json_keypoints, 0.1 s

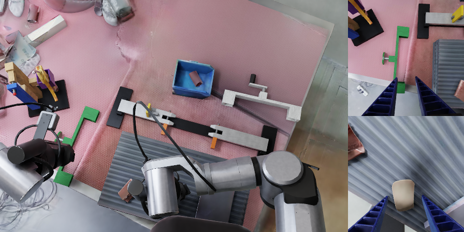R 204 42 74, 0 -1 -100, 59 -80 0, 66. L 310 354 188, 44 -2 -90, -5 -100 0, 36. Camera 137 17 1105, 31 4 -95, 13 -99 0
{"right": {"points": [204.1, 42.3, 194.3, 178.4, 76.4, 74.1, 229.7, 7.0, 74.5]}, "left": {"points": [256.6, 356.7, 295.3, 308.1, 326.2, 187.5, 311.0, 382.4, 187.7]}}

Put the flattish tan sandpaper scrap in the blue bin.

{"right": {"points": [204.1, 42.3, 194.3, 190.7, 59.7, 74.2, 217.4, 23.7, 74.4]}, "left": {"points": [256.5, 356.7, 295.2, 308.0, 325.8, 187.4, 310.9, 382.8, 187.6]}}
